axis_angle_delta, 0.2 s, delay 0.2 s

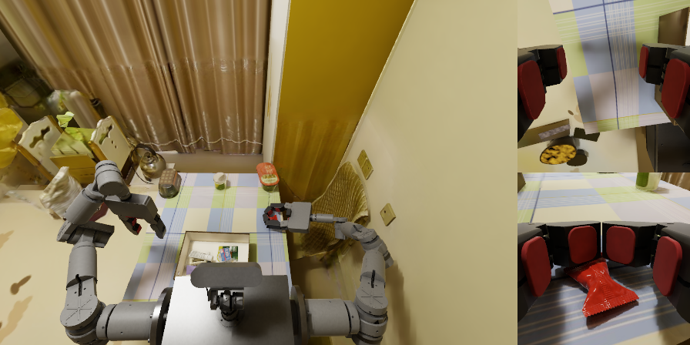R 598 -128 494, 27 90 -34, 96 -29 0, 1. L 400 429 668, -1 0 -100, -20 -98 0, 106. Camera -122 -49 1695, 66 -4 -75, -2 -100 3

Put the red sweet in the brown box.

right position: -0.2 0.1 1.3; rotation: 0.11 -0.99 -0.10 0.1; gripper: 0.0
left position: 0.0 0.0 0.0; rotation: -0.25 0.84 -0.49 0.1; gripper: 10.6
